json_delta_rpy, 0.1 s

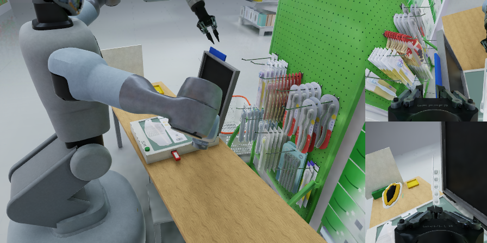R 452 -13 618, 31 90 -32, 88 -40 -26, 1. L 670 152 865, 18 -65 -74, -96 5 -28, 26. Camera -36 -909 1229, 38 75 -54, 89 -45 0

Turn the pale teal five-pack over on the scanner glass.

{"right": {"position": {"x": 1.2, "y": 2.5, "z": 3.2}, "rotation": {"roll": -2.1, "pitch": -6.0, "yaw": 0.6}, "grip": 0.00}, "left": {"position": {"x": 0.0, "y": 0.6, "z": -0.5}}}
